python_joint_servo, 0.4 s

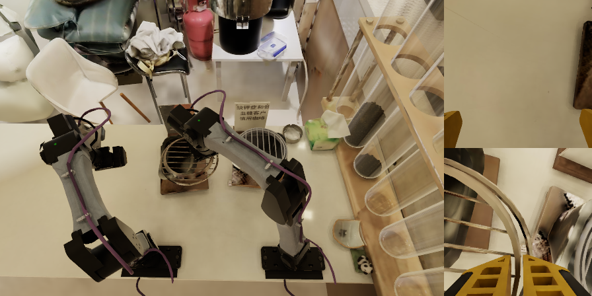R joints 49 110 109 -79 19 28, 298 33 192, 36 -9 -93, 30 -93 20, 5. L joints 33 74 75 -69 7 20, 245 363 211, 38 10 -92, 20 -98 -2, 92. Camera -126 -25 905, 52 3 -86, 1 -100 -2
right.servo_j([0.860, 1.914, 1.896, -1.375, 0.331, 0.483])
right.gripper.move(0.005)
left.servo_j([0.568, 1.283, 1.306, -1.207, 0.122, 0.346])
left.gripper.move(0.092)

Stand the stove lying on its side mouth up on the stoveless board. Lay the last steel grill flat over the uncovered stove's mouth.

right.servo_j([0.806, 2.242, 2.347, -1.434, 0.268, 0.203])
right.gripper.move(0.000)
left.servo_j([0.565, 1.292, 1.334, -1.194, 0.214, 0.436])
left.gripper.move(0.093)
